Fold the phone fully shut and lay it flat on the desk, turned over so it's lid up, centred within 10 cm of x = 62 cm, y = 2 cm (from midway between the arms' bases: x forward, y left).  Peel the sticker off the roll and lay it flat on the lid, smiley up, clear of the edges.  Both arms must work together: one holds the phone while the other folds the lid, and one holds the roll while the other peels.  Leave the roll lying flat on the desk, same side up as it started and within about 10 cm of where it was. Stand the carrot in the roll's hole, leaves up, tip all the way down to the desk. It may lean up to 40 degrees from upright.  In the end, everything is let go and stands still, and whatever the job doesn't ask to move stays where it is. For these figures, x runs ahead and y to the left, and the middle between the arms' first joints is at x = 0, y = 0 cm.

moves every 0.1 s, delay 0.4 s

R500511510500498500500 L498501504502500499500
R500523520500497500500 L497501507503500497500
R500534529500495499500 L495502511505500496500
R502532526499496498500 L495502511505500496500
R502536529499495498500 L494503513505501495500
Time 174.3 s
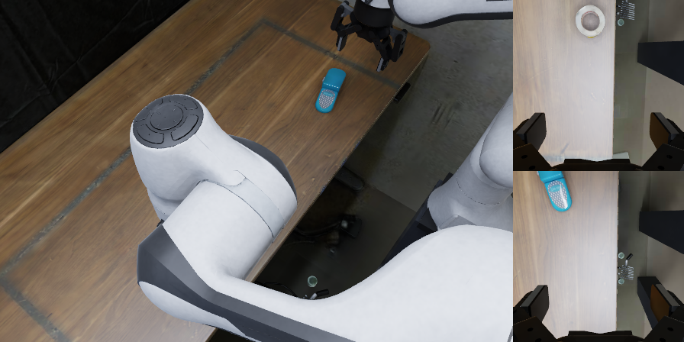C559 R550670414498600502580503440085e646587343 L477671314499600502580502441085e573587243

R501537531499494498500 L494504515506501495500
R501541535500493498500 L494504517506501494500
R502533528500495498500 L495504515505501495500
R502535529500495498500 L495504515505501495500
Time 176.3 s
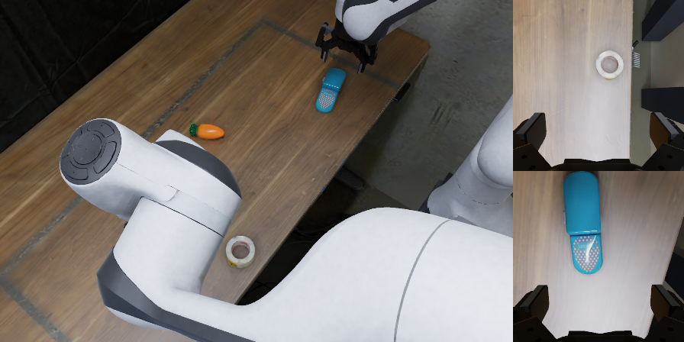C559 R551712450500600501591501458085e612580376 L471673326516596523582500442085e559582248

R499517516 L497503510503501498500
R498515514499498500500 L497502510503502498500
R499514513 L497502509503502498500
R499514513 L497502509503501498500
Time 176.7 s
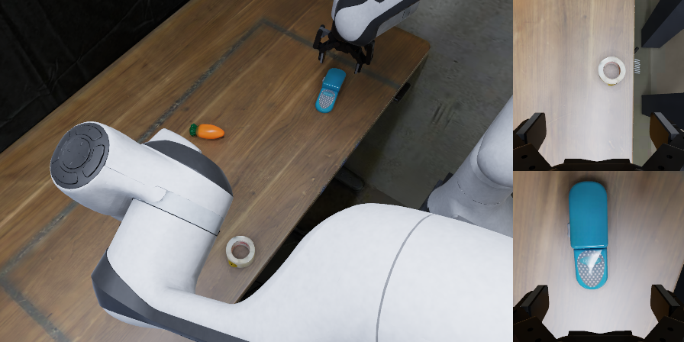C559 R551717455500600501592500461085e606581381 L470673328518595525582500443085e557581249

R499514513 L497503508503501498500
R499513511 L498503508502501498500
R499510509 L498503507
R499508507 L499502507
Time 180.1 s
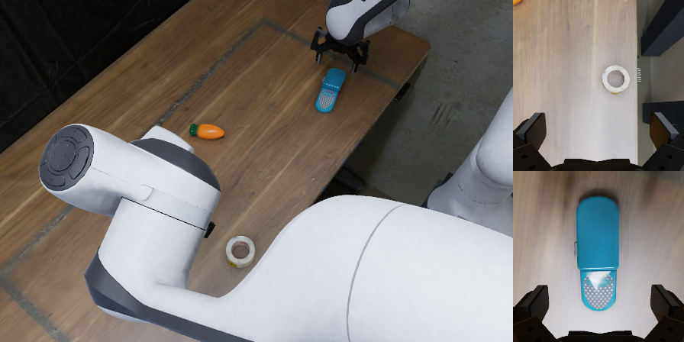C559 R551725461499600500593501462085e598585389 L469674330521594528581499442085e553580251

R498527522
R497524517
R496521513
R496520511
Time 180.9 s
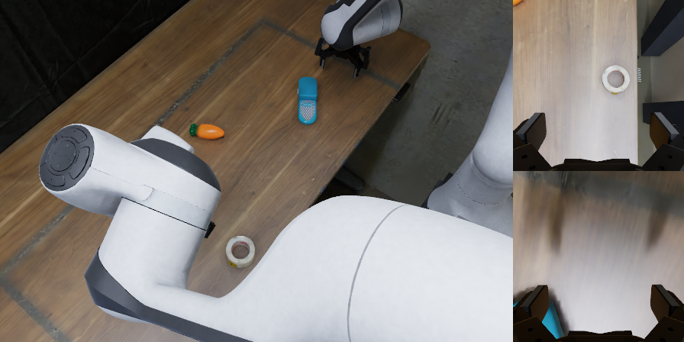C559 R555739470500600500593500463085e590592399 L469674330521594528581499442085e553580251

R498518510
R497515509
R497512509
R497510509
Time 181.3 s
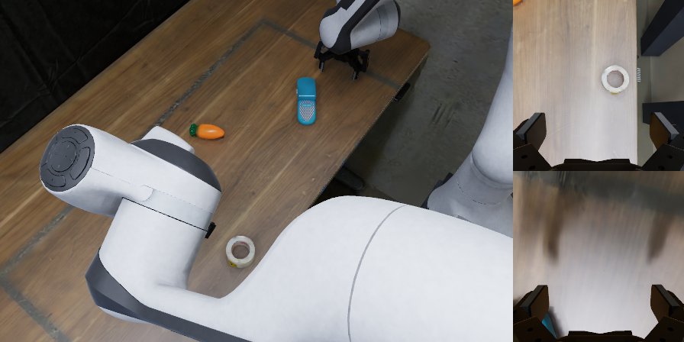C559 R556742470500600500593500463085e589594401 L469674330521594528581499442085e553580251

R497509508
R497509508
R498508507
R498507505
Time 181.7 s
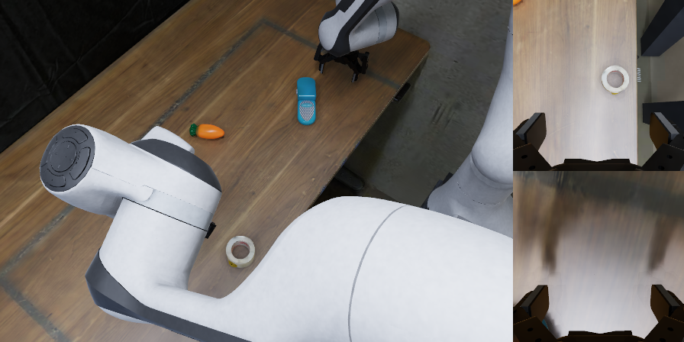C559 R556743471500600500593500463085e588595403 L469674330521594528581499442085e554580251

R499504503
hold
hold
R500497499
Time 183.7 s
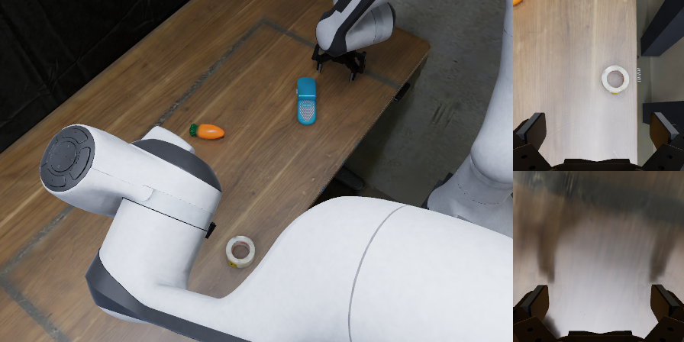C559 R555745473500600500593500463085e587597405 L469674330521594528581499442085e554580251

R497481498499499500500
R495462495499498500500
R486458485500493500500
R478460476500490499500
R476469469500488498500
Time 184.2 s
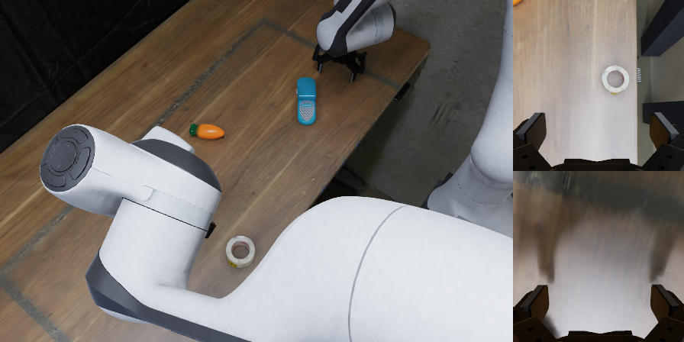C559 R555745473500600500593500463085e588595403 L469674330521594528581499442085e554580251

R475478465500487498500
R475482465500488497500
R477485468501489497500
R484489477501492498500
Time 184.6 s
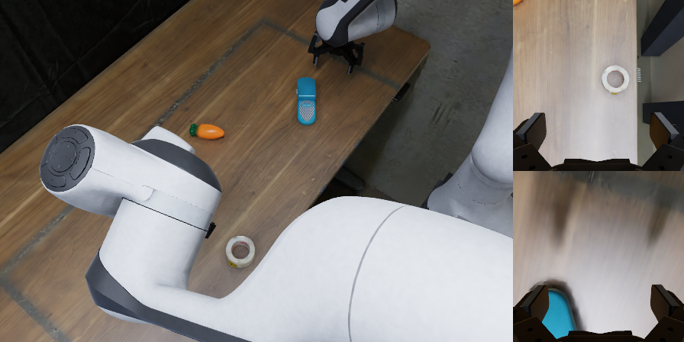C559 R548733468498600500596502471085e591591397 L469674330521594528581499442085e554580251

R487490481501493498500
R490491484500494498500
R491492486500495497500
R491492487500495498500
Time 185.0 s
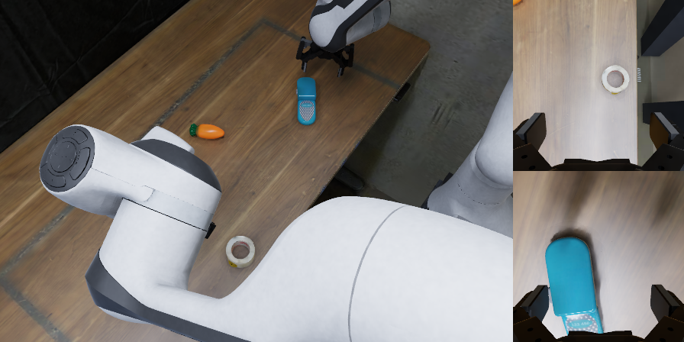C559 R540729459498600500599502483085e593588391 L469674330521594528581499442085e554580251

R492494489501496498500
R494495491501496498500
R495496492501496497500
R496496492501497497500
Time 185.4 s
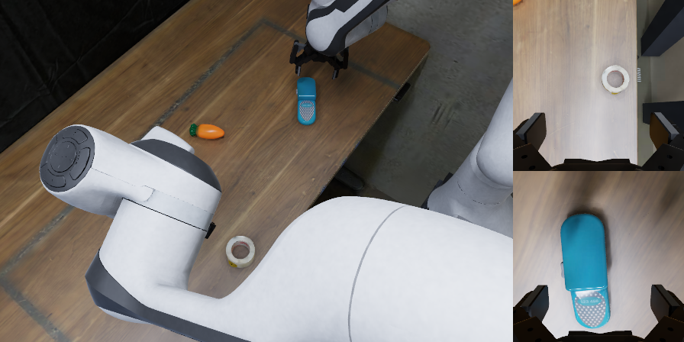C559 R536726455498600499599502489085e594586389 L469674330521594528581499442085e554580251

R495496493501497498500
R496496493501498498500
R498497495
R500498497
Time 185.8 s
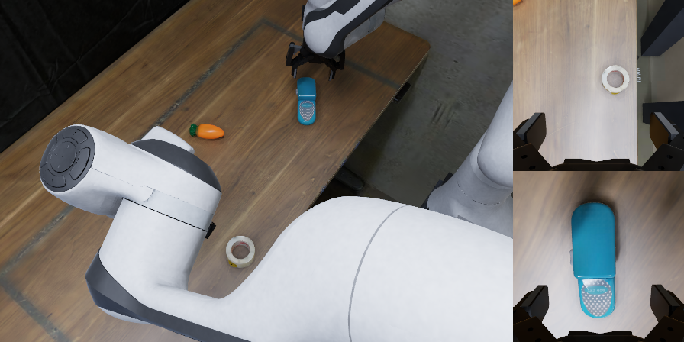C559 R534725452498600500600502493085e594586387 L469674330521594528581499442085e554580251

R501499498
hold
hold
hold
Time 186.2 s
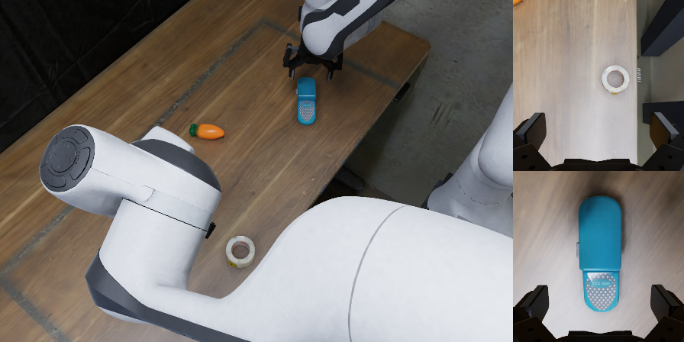C559 R532724451498600500600502495085e594585387 L469674330521594528581499442085e554580251

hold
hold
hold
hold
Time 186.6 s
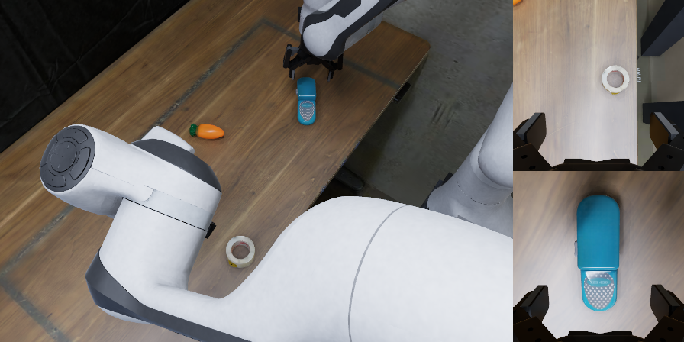C559 R533724450500600500600500495085e594585386 L469674330521594528581499442085e554580251

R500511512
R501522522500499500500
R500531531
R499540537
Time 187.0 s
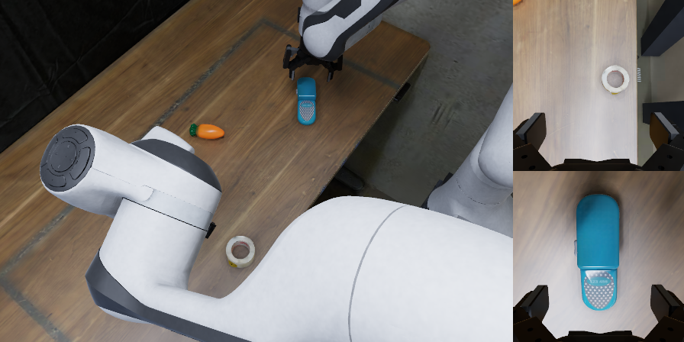C559 R533724450500600500600500495085e594586387 L469674330521594528581499442085e554580251

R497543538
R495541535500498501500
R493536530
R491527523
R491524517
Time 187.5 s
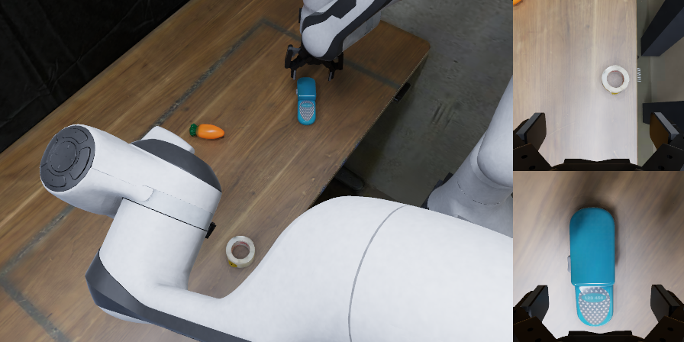C559 R535730456501600501600499495085e590588391 L469674330521594528581499442085e554580251

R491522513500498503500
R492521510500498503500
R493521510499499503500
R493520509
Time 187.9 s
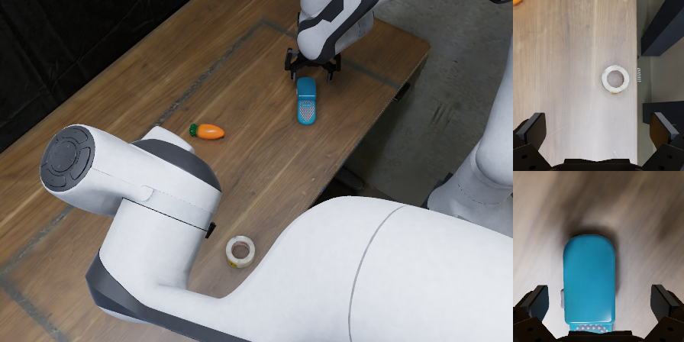C559 R535737461503600500600497495085e585593397 L469674330521594528581499442085e554580251

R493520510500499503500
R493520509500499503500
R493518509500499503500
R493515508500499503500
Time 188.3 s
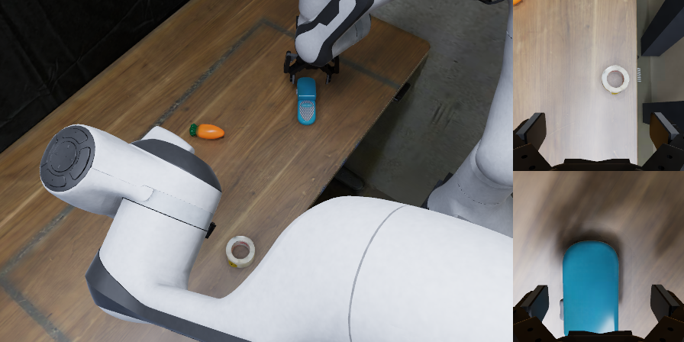C559 R535740462503600500600497496085e583595399 L469674330521594528581499442085e554580251

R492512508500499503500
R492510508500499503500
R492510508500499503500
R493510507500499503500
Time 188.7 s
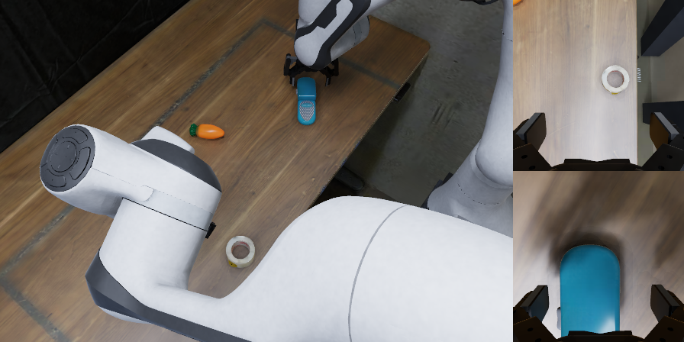C559 R535743462503600500600497496085e582596400 L469674330521594528581499442085e554580251

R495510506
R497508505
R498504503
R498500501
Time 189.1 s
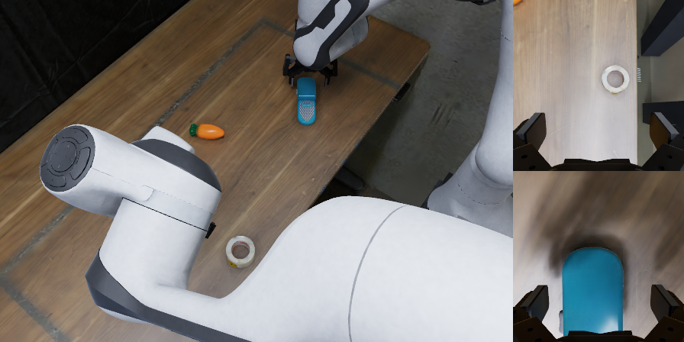C559 R534744463502600500600498496085e581597401 L469674330521594528581499442085e554580251

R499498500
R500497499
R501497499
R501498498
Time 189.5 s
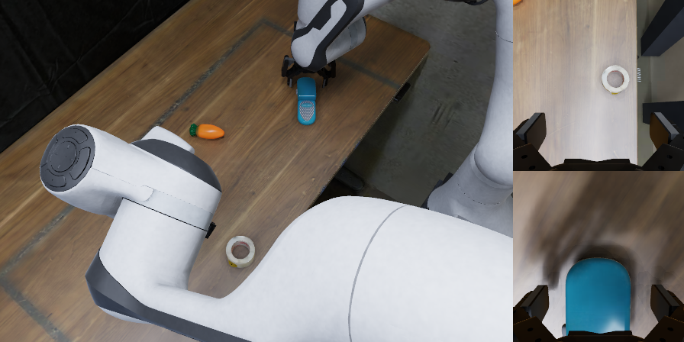C559 R533746465501600500600499497085e580599403 L469674330521594528581499442085e554580251

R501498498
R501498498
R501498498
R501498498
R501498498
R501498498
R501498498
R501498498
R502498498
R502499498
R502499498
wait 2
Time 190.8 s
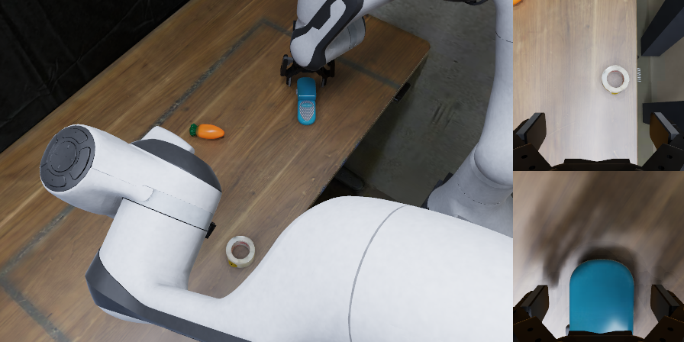C559 R533746465500600500600500497085e580599403 L469674330521594528581499442085e554580251

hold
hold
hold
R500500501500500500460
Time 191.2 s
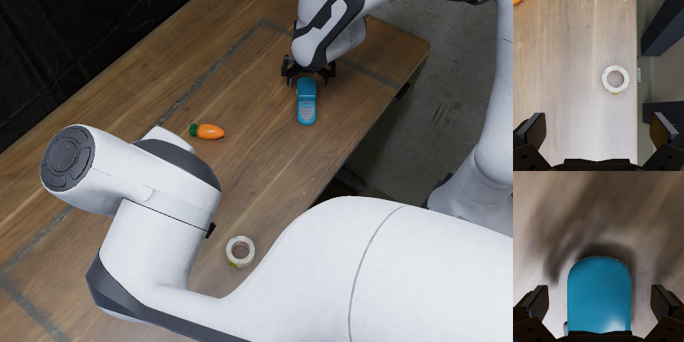C559 R533746464500600500600500497085e581598402 L469674330521594528581499442085e554580251

R500500501500500500460
R500500501500500500460
R500500501500500500460
R500500501500500500460
R500500501500500500460
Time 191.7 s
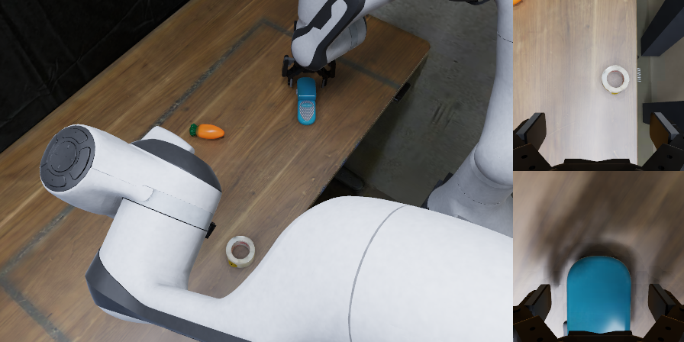C559 R533746464500600500600500497072e581598402 L469674330521594528581499442085e554580251

R500501501500500500460
R500501501500500500460
R500501501500500500460
hold
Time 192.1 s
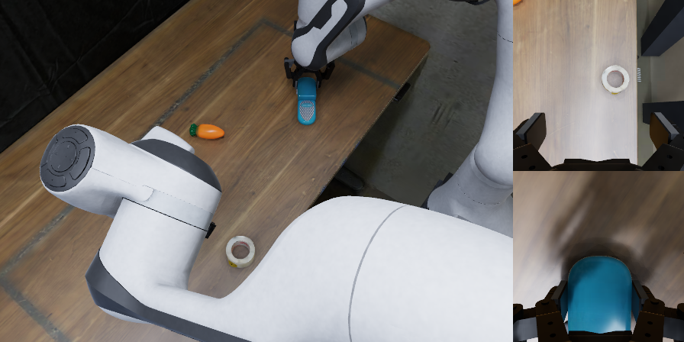C559 R533745464500600500600500497050e581598402 L469674330521594528581499442085e554580251

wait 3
R499486500
R499471500
R499464499499500500490
R493459491494502502490 L501499513500500500493
R488460484489503503490 L503498525500500500493
R480468475483505505490 L504496537500500500489
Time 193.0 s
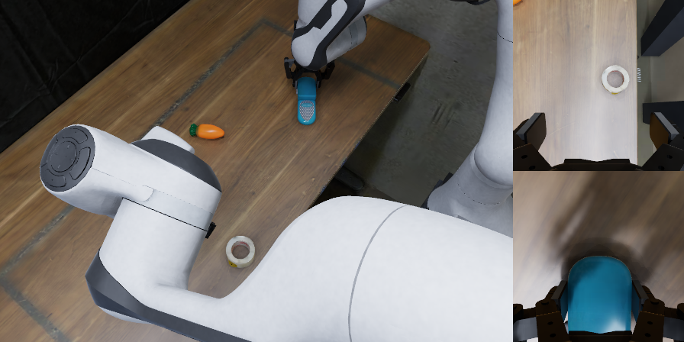C559 R533744464500600500600500497050e582597401 L469674330521594528581499442085e554580251

R473476469479506507490 L504495546501500500493
R469482467477506508490 L504494551502500499489
R467486467476506508490 L504493553502500498494
R466487468475506509490 L503493552502500497489
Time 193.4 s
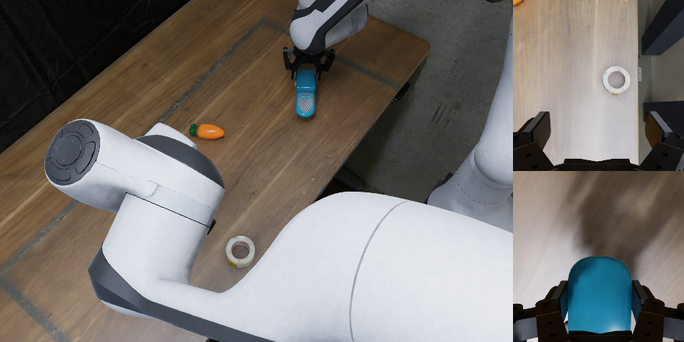C559 R530734460498600492600502493050e586594398 L470674333519594527581500442075e553580252

R465489469475507509490 L503493552502499497493
R465491470475507509490 L503494553502499498489
R465493471475507508490 L503494553502499498493
R464493471475507508490 L504494553502500498489
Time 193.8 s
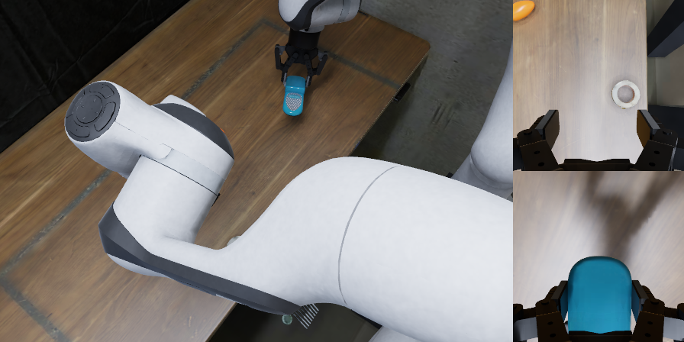C559 R521728449488594469598508484050e587593399 L472672346518595526581501441062e550579256

R463492471474507508490 L504493553502500497493
R463492471474507509490 L503493553502499497489
R464491471474506509490 L503493553502499497493
R464491471474506509490 L503493554502499497489
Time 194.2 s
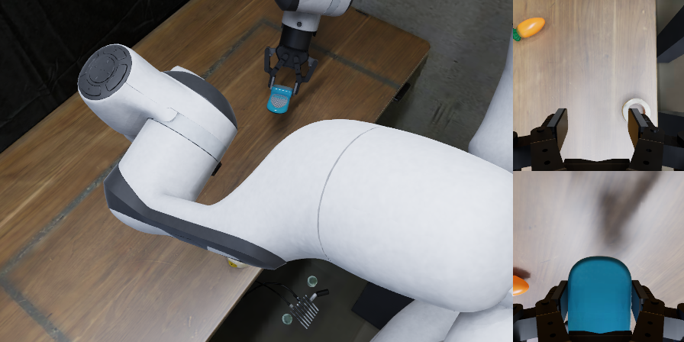C559 R512724438476582448596511474050e587595402 L473671358518595527581501441048e545579262

R464491470474507509490 L504494554502500498494
R464491470474507509490 L504494554501500498489
R465490470474507509490 L504494554501499498493
R465490470474507509490 L504494554501499497489
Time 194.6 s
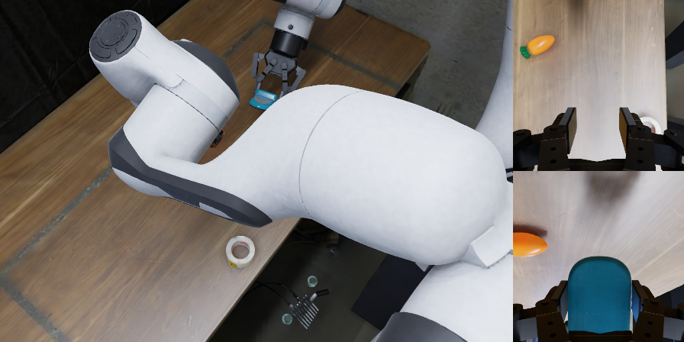C559 R502720428465564432592512463050e585599407 L475670371518595527581501441034e541579268

R465489470474507509490 L503494553501499498494
R475493481481504507490 L501495540501500498494
R477494482482503506490 L501495537501500498493
R478493484483503506490 L501496534501500499493
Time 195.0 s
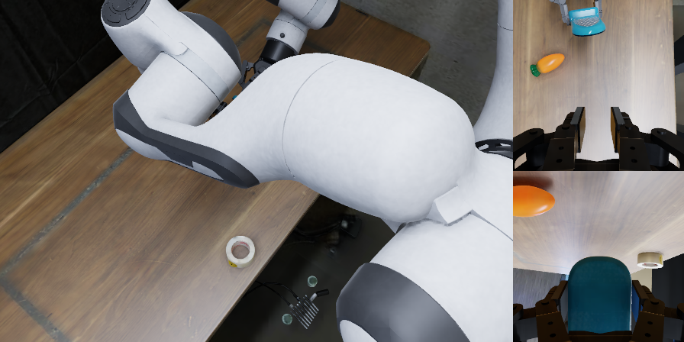C559 R492716418454542422588509453050e583603412 L476669384519594527581501441023e537580275

R478492484483504506490 L501495533
R484495489487503504490 L502496526
R486497490489502504490 L501496524500500499494
R488496492490502504490 L501497521500500499494
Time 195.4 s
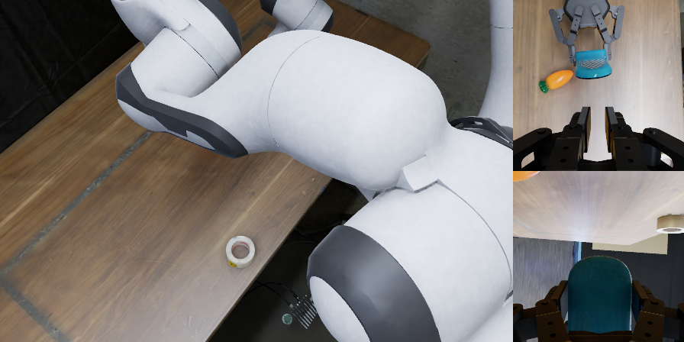C559 R485714411447524418585506447050e582608415 L477668393519594528581501441010e533581281

R488496492490502504490 L500497520
R489496492491501504490 L501497518
R490497493491501503490 L501497517
R490497493492501503490 L501497516
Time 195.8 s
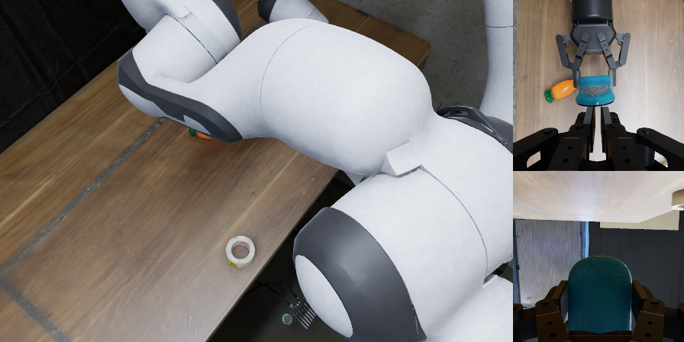C559 R481712407444514418583503444050e581611417 L478667399520594529581501442003e531583284

R490497494492501503490 L502497516
R491498494492501503490 L502497515
R493498496494500503490 L502497512
R495499498495500502490 L501498509
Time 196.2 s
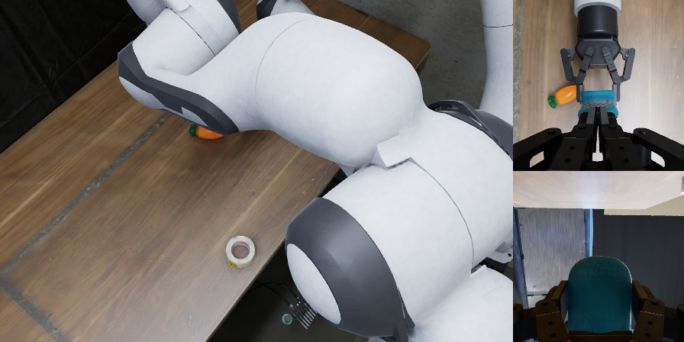C559 R479711404442507419581501442050e580612419 L478667403520594529581501442003e530583286

R496500499496499502490 L501498507
R497499500497499501490 L501498506
R497500500497499501490 L501498505
R498500500497499501490 L501498505
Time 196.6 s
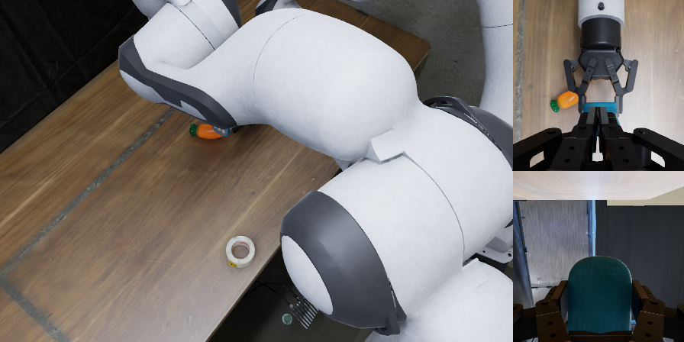C559 R477711403441503420581500441050e579614419 L478667405520594529581501442003e529584287

L501498504
L500499502
hold
hold
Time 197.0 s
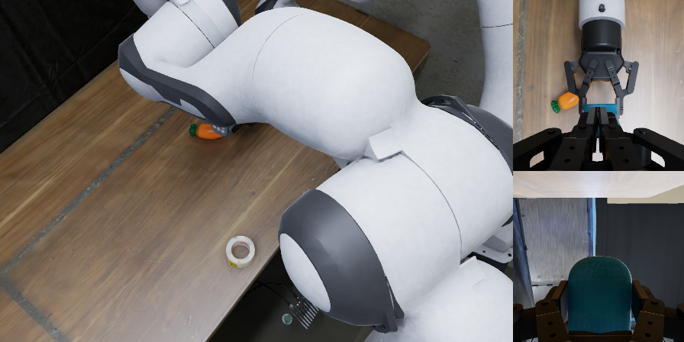C559 R476710403441502419581500441050e579614420 L478667406520594529581501442003e529584288

hold
hold
R501499499
R502500499
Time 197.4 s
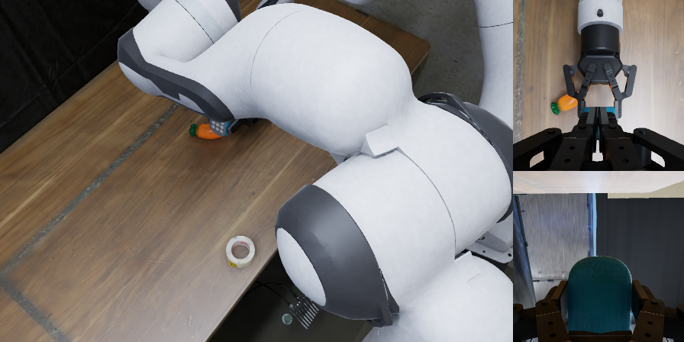C559 R476711403441499420580499441050e579616421 L478666407520594528581500441003e528585289

R502500499
hold
hold
hold
